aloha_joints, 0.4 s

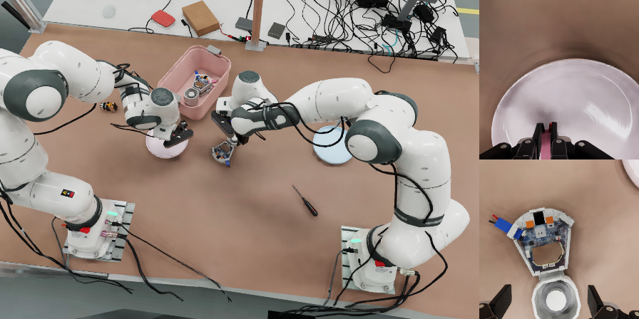R joints 38 41 18 -96 -1 138 -86, 388 48 58, -13 16 -98, 69 72 2, 86. L joints -6 15 -21 -147 42 160 76, 382 303 28, 11 9 -99, -60 80 1, 14. Camera -184 -28 1122, 41 3 -91, 10 -99 2
[-0.104, 0.269, -0.371, -2.568, 0.731, 2.785, 1.329, 0.16, 0.656, 0.721, 0.312, -1.675, -0.017, 2.413, -1.493, 0.96]

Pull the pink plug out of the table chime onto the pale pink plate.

[-0.130, 0.280, -0.348, -2.562, 0.775, 2.793, 1.274, 0.00, 0.807, 0.581, 0.333, -1.871, -0.409, 2.438, -1.798, 0.52]
